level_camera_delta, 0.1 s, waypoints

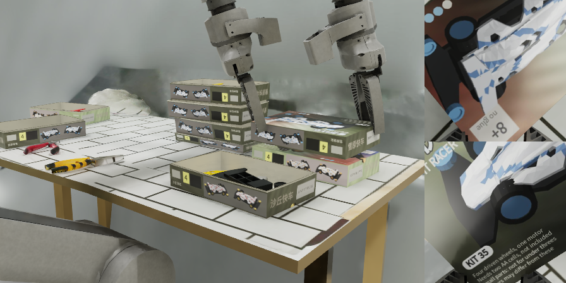R 319 167 878, 27 96 2, -9 1 100, 46. L 99 174 931, 31 95 2, 6 0 -100, 46. Camera 267, 0 22 97, 100 0 0

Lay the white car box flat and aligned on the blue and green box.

R499515507500499501499 L505511499499499500499
